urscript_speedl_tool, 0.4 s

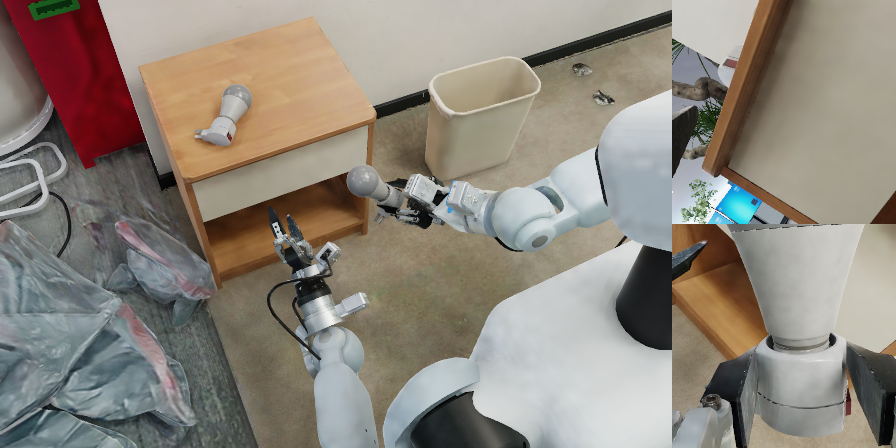R 99 983 742, -67 50 54, 36 -42 84, 44. L -105 1025 735, -39 -34 86, 25 86 46, 101. Camera 1393, 0 82 57, 100 -1 0

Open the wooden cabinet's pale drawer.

speedl(in_tool([0.109, 0.042, -0.009, -0.16, 0.36, -0.41]), a=5) # right
rq_move(255) # right
speedl(in_tool([-0.005, 0.057, 0.014, 0.11, 0.06, 0.40]), a=5) # left
rq_move(0) # left
